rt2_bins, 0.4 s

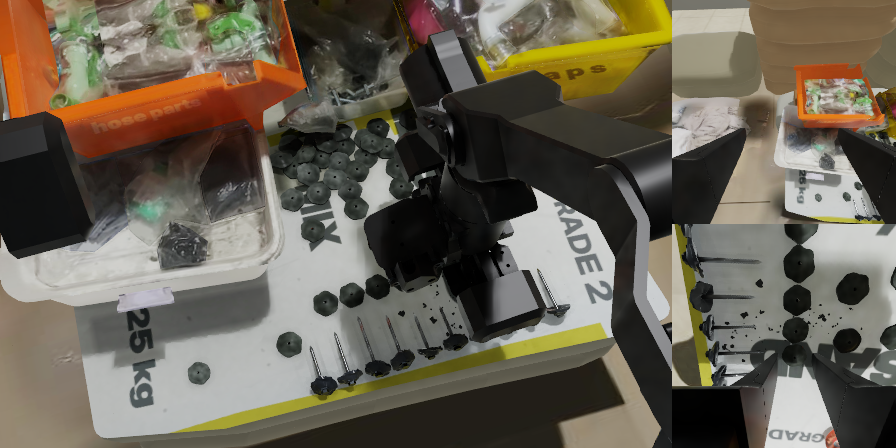R 292 -172 16, -5 0 -100, 100 1 -5, 31. L 349 165 328, 75 -1 -66, -3 -100 -2, 86. Camera 104 5 739, 33 -11 -94, -31 -95 0

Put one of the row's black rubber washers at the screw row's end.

0 128 128 125 128 128 128 163 128 128 128 128 128 128 0
